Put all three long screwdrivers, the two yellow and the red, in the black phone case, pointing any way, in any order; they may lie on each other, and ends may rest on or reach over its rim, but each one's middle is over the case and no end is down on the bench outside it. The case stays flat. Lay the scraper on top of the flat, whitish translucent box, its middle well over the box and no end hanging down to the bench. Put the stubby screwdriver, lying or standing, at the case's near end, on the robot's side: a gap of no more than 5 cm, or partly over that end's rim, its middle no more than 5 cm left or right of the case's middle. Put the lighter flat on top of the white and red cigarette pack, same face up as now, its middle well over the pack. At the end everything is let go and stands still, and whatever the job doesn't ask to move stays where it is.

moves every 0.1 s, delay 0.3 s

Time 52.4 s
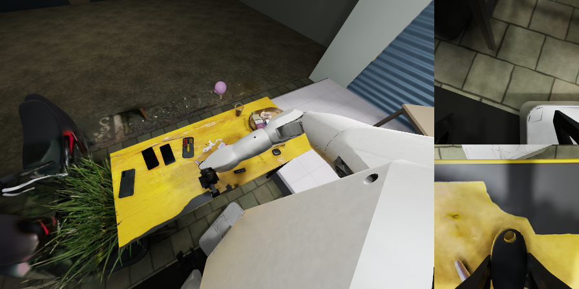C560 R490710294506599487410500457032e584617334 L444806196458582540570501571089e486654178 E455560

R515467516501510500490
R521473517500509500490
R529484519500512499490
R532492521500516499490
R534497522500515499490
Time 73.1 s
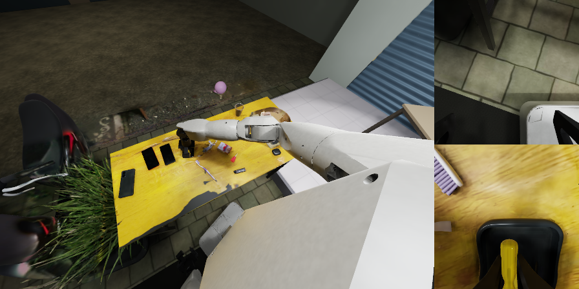C560 R453706349501599486401499490014e553622329 L444806196458582540570501571089e486654178 E455560

R501503499
R501503499
R501503499
R501502499
R501502499
R501502499
R501502499
R501502499
R501502499500500500514
R500502499500500500509
R500502499500500500507
R499499501
R497497503
R498497503
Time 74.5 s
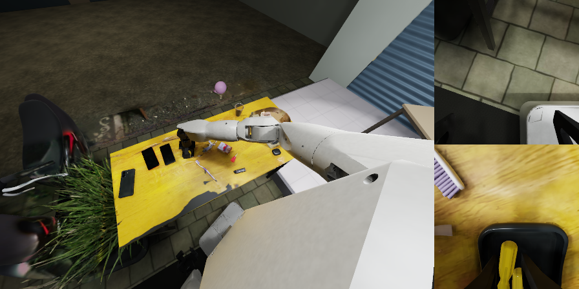C560 R454707348501599486401500489022e553622328 L444806196458582540570501571089e486654178 E455560

R500485502500501500500
R501472500500503500500
R508468497500507501500
R517470498501510501500
R528483497500511500500
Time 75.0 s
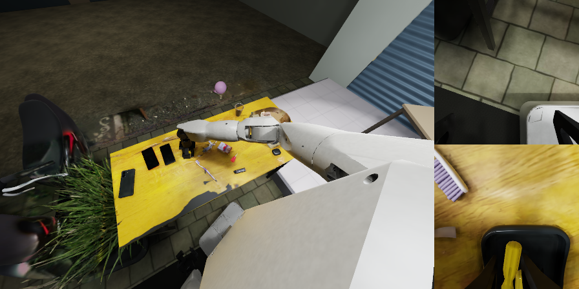C560 R454705347502599486401501490022e555622329 L444806196458582540570501571089e486654178 E455560

R534496492499512499500
R537504487499514498500
R537505487499516498500
R537502486499516499500
R538502488500514500500
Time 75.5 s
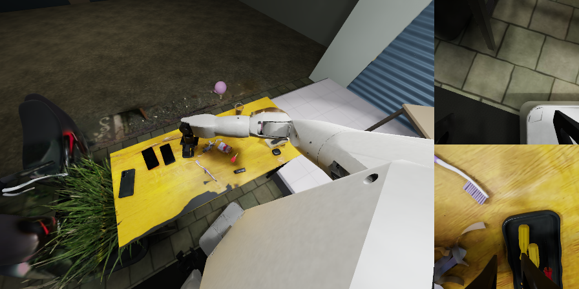C560 R461693346497599487400498509022e567620332 L444806196458582540570501571089e486654178 E455560

R539503488500513500500
R540504487500514499500
R539503486499514499500
R538502486499513499500
R538502486499513499500
